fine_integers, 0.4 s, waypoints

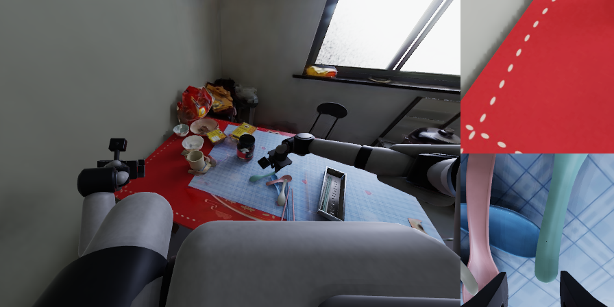R 501 -165 81, 2 0 -100, 90 43 2, 26. L 410 468 200, 70 33 -63, 25 -94 -22, 89. Base. Camera 61 59 627, 71 1 -71, 1 -100 0
50076,-16491,8111,16686,26444,172,2601,41013,46756,20001,-25857,-1982,-11507,8928,0,0,0

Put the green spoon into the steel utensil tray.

50762,-12032,6864,17593,26014,268,2668,41028,46758,20008,-25847,-1977,-11509,8927,-2,0,-1
